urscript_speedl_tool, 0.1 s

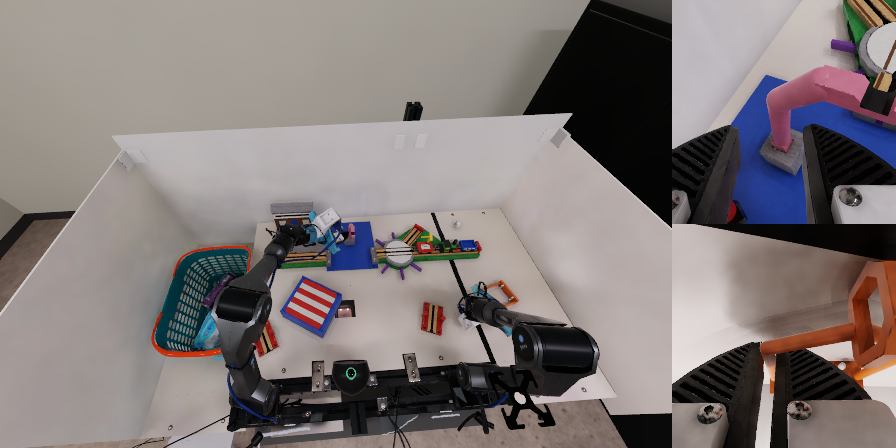R 532 844 301, 67 70 25, -35 0 94, 6. L 10 721 546, 65 54 53, 51 21 -83, 34. Camera 866, -1 79 62, 100 1 0

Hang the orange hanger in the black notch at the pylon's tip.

speedl(in_tool([-0.060, 0.004, -0.065, -0.02, 0.02, 0.02]), a=5) # right
rq_move(255) # right
speedl(in_tool([0.000, 0.000, 0.000, 0.00, 0.00, 0.00]), a=5) # left
rq_move(159) # left
